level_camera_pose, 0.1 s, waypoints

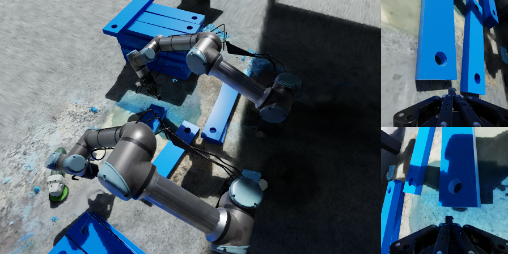R -200 1140 983, 47 77 -43, -76 60 24, 0. L -390 1138 441, 64 77 4, 75 -60 -29, 0. Camera 1212, 0 83 55, 100 0 0
R450785496547577457424560524000 L402784360564577504575440471000

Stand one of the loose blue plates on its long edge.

R449788496547576455426562526000 L402787360565576506574438474000
